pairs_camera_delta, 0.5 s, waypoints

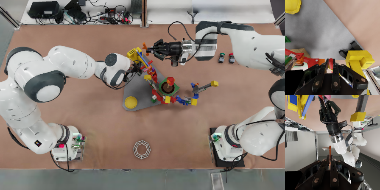R 33 -247 816, -100 3 5, 1 93 -36, 5. L -20 -185 1072, 39 0 92, -62 -74 27, 16. Camera 1058, 0 -34 -94

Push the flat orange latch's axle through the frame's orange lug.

R: rotation rx=+0.0 ry=+0.0 rz=-0.1 grip=-5 | L: position x=+41 y=-9 z=-1 rotation rx=+0.7 ry=+0.5 rz=-4.1 grip=-16
